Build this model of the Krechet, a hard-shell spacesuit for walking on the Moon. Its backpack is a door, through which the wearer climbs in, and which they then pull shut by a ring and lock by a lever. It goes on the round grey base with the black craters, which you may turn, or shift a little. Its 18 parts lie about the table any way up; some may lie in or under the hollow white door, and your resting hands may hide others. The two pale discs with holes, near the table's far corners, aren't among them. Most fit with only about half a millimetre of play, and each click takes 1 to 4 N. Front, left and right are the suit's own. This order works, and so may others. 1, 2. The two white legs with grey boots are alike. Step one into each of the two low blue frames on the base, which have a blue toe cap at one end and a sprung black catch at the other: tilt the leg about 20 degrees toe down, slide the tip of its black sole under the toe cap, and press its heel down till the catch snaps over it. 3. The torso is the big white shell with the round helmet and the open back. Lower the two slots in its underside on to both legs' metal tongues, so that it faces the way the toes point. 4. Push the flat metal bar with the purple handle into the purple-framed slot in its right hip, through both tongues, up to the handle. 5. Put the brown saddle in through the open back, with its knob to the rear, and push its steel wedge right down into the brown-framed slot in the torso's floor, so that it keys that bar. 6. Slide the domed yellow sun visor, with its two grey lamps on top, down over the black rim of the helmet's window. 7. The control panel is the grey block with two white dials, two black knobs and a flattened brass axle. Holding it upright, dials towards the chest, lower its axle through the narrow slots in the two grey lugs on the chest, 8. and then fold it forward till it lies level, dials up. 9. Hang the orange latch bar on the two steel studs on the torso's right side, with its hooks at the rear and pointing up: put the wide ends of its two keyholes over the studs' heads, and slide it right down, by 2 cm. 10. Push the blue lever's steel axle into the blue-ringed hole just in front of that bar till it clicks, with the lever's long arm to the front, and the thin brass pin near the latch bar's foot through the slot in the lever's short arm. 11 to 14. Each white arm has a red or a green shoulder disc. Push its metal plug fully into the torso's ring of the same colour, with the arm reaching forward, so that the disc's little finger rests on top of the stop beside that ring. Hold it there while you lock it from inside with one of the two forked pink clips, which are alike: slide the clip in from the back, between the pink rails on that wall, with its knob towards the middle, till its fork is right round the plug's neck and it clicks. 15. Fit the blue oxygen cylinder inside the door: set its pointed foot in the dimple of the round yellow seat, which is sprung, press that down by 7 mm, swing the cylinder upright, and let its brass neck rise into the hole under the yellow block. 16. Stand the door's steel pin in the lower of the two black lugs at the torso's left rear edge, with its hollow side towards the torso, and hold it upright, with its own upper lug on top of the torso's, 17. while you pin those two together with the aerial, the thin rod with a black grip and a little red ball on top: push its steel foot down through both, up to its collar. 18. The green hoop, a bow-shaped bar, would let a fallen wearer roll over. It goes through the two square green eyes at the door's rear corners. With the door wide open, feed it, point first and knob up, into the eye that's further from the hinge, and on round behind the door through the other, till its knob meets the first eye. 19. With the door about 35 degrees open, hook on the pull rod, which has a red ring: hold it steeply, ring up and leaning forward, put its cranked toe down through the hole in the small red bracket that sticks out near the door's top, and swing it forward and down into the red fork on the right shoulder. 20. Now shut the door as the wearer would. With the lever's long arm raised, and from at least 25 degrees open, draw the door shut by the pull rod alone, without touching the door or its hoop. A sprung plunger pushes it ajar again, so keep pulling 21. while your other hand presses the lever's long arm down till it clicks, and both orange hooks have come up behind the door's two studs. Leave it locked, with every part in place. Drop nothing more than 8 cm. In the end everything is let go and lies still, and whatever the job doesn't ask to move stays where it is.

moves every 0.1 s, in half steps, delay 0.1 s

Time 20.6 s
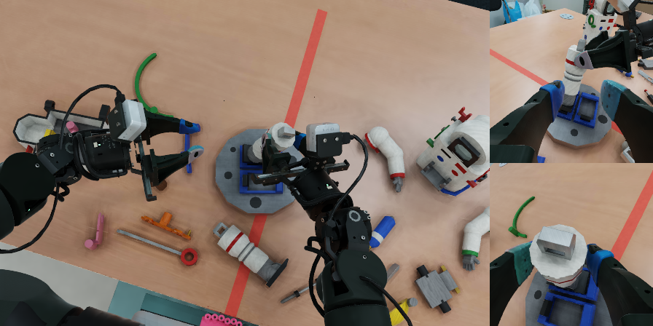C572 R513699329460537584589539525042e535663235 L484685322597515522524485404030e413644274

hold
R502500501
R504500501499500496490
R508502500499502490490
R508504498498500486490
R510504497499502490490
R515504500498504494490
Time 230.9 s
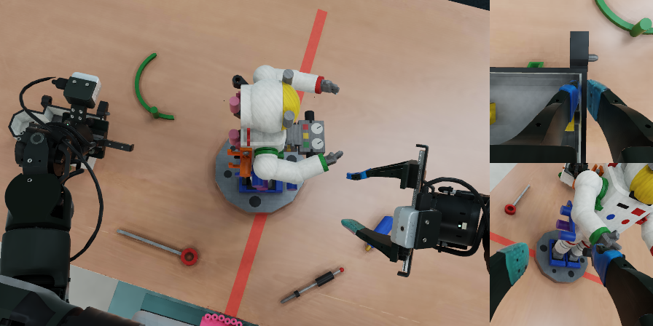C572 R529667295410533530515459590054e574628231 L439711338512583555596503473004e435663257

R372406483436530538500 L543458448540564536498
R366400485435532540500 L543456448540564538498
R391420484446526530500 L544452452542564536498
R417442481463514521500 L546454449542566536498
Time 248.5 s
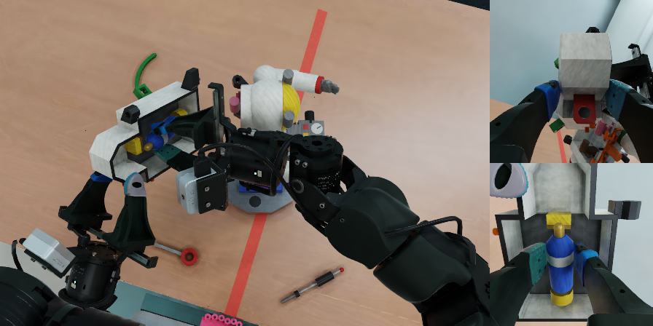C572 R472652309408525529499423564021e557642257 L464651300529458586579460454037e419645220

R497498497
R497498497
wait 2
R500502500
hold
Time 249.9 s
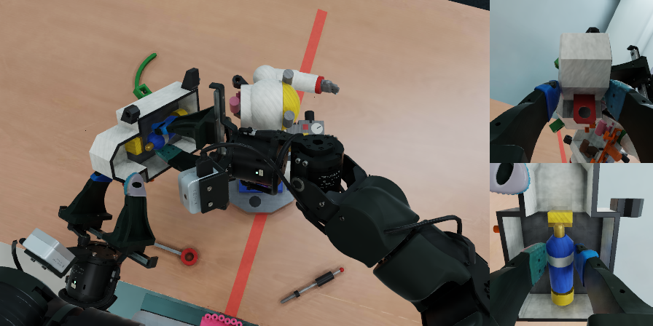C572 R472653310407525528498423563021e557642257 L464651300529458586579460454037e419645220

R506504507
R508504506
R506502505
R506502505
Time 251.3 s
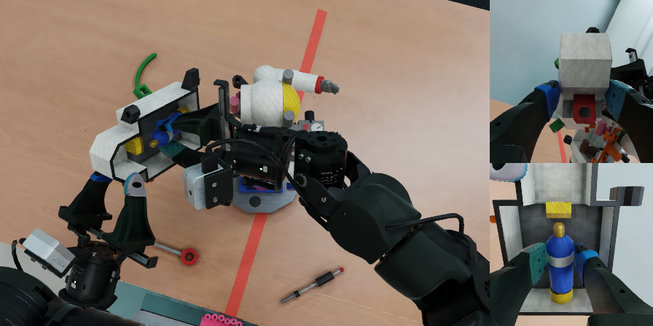C572 R473654311407524528499422563021e557642257 L464651300529458586579460454037e419645220

R509510508501504496490
R512512511500506494490
R512512513500508494490
R512510511500506494490
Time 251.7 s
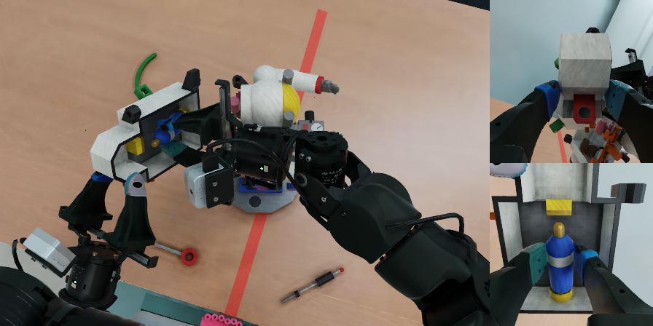C572 R473654312408525528498422563021e557642257 L464651300529458586579460454037e419645220

R512510511501506496490
R512508511501506496490
R512508511501506496490
R512508511501506496490
R512510511501506496490
R511510509501506496490
R509508510501506496490
R506508507499506496490
R501506504497506497490
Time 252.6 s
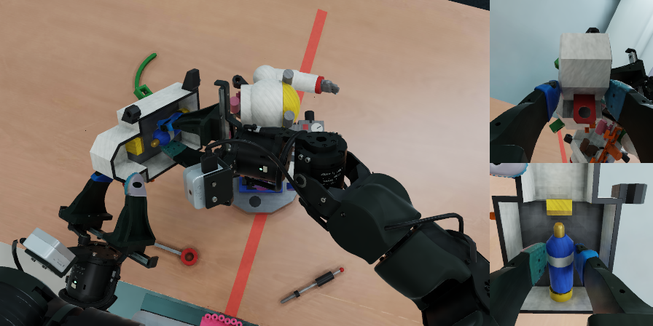C572 R473654312408526529498422563021e557642257 L464651300529458586579460454037e419645220

R499506502496508495490
R495504504496510495490
R493504506499516490490
R493506506499520484490
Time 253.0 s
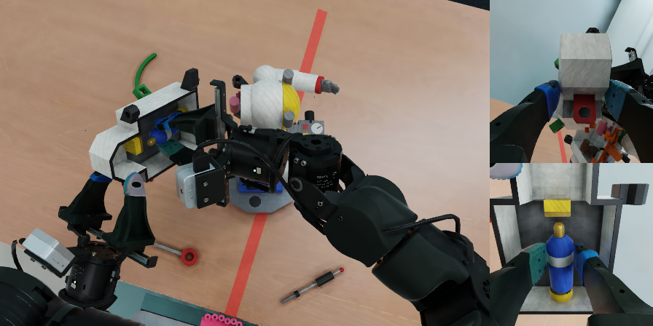C572 R472655312411530535499423564021e556642257 L463651300528458586579460454037e419645220

R493506506499522484490
R493506506499522484490
R497504505499512490490e496498507
Re504492505
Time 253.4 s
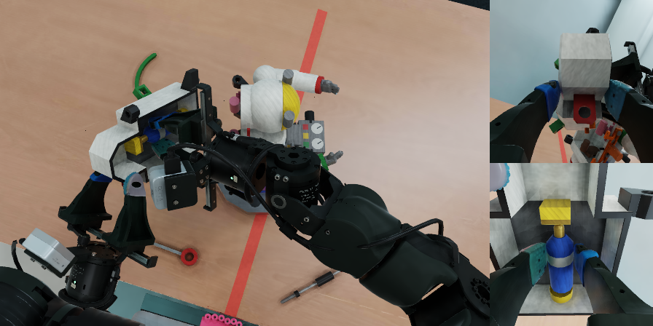C572 R470656313419538545500423564021e554644257 L463651300529458586579460454037e419645220

R504504499
R504504501
R504504501
R502504501
R502504501
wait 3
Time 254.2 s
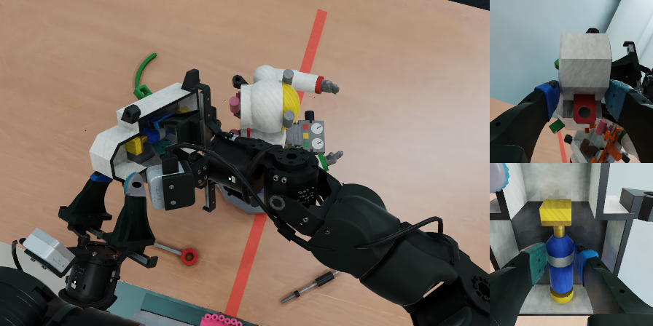C572 R470656313420539545499424565021e555643258 L464651300529458586579460454037e419645220

hold
R498500499
R493498496500504500490
R493500496
R493496498
R495496497
R495496497
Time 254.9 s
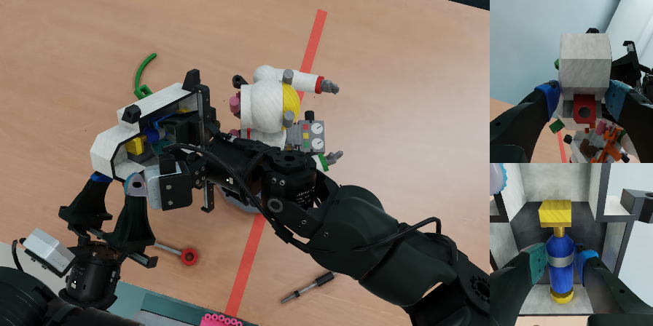C572 R470656313421539547500423564021e554643258 L464651300529458586579460454037e419645220

R495496497
R495498497
R495498497
R495498497
hold
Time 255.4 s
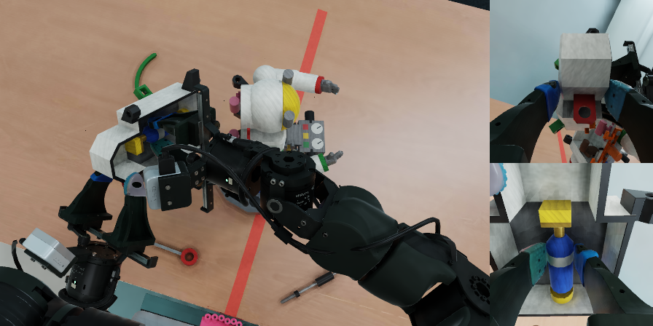C572 R470656313421539547500423564021e554643258 L464651300529458586579460454037e419645220

hold
R497496497
R494494493
R491492490
R488492489
R491494490
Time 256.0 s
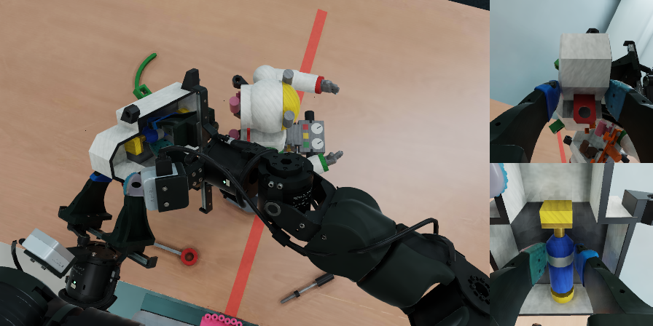C572 R470656313422540549500423564021e554644258 L464651300529457586579460454037e419645220

R491494490
R494496493
R494496493
R494496495
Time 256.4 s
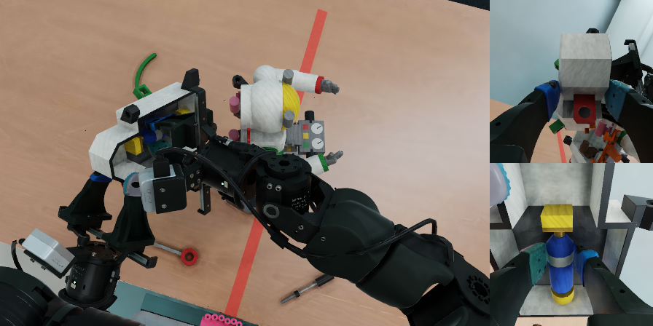C572 R470655313422540548500423564021e554644258 L463651300528457586579460454037e419645220

R494496493
R494496495
R494498495
R494498495
R495496497
R497496497
R497498497
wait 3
R494496495
R494494493
R494494493
R497498497
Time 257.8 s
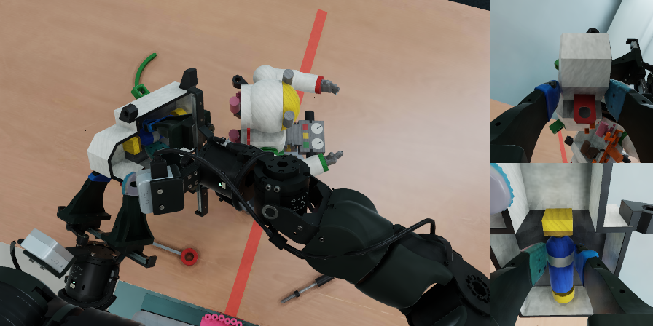C572 R469655312422540548500423564021e554644258 L463651300528457586580460454037e419645220

hold
hold
R500498500500500500514
R501496502500500500508
R525484486500500500506
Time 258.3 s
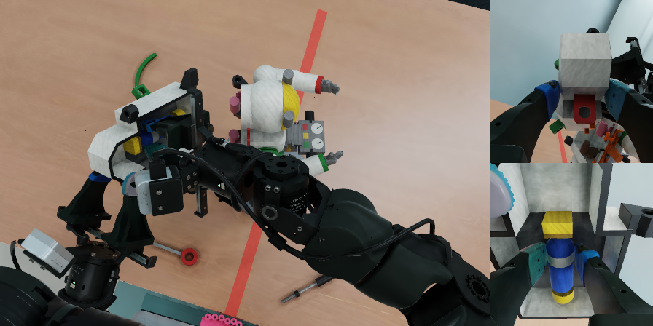C572 R467654310420539546500424565030e555643257 L464651300530459586579461453037e419645220

R561478480 L496496499
R585454500498514501500 L496498501
R594436521495520504500
R611428553490538507500e554442478
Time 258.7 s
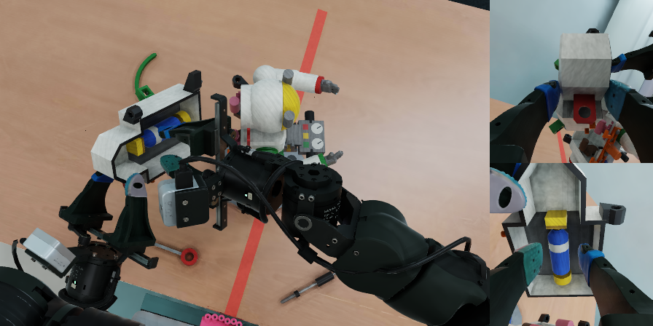C572 R477647307420538546504427568029e561640253 L464651300530458586579461453037e419645220

R624428574484552511500e549438482
R636450587477564513500
R641472590470570517500
R652508585462576519500
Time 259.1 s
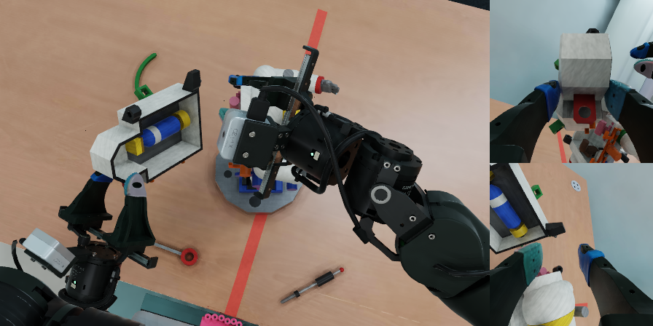C572 R497635318433539563534441573029e568632250 L464651300529458586579460454037e419645220

R654526576460576520500
R652556557454574520500
R648574542448574522500
R641592519444574523500
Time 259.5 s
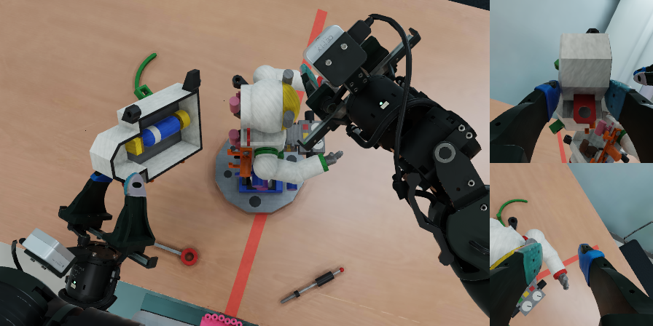C572 R523641331459551576575471560029e570631247 L464651300529458586579460454037e419645220

R632604503444572523500
R615616479440566524500e491524492
R606622463438566524500e488526495
R581626443437564527500
